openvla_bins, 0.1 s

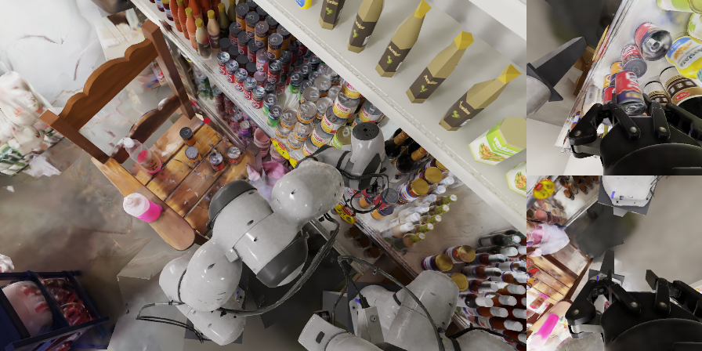R 139 411 792, -9 31 95, 13 95 -30, 72. L 394 33 1106, 36 44 82, 28 -89 36, 56. Camera 1335, 0 -30 -95

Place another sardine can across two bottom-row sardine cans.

128 128 128 128 128 128 205 129 127 129 128 128 128 45
